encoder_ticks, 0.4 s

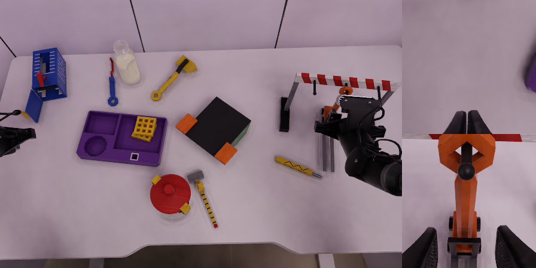R joints 5 95 -32 30 -26 -23, 394 -309 123, 81 -12 -57, -14 -99 1, 35. L joints 25 84 -59 -6 47 12, 313 430 171, 34 8 -94, 23 -97 1, 0. Camera -6 7 850, 44 2 -90, -1 -100 -3
2104,3131,1682,2392,1755,1790,35,2332,3007,1381,1978,2587,2189,0

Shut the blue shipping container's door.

2105,3129,1686,2396,1757,1788,36,2349,3142,1274,1943,2553,2239,0
